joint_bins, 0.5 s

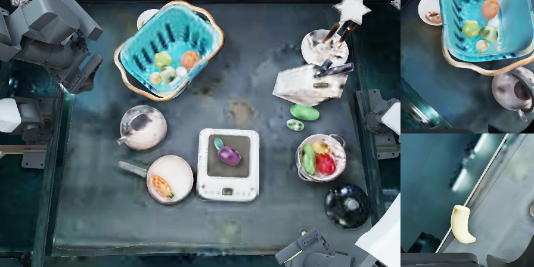R joints 46 125 114 -76 4 22, -313 -214 105, -1 10 -100, 87 48 4, 60. L joints 28 58 60 -69 -7 -16, 79 299 171, 27 -30 -91, -76 -65 0, 62. Camera -233 30 801, 27 -1 -96, -3 -100 0

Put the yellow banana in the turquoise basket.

128 128 126 130 129 129 206 128 128 128 128 128 128 213
